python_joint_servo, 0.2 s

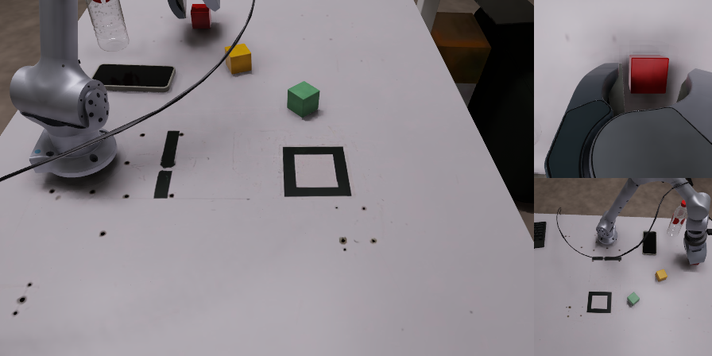R joints 70 116 -78 36 6 69, 133 429 56, -2 30 -95, 100 4 -1, 62. Camera 271 -511 484, 2 70 -72, 100 -3 0
arm.servo_j([1.229, 2.016, -1.362, 0.624, 0.102, 1.205])
arm.gripper.move(0.062)

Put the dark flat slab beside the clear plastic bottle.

arm.servo_j([1.159, 1.918, -1.277, 0.720, 0.207, 0.894])
arm.gripper.move(0.073)
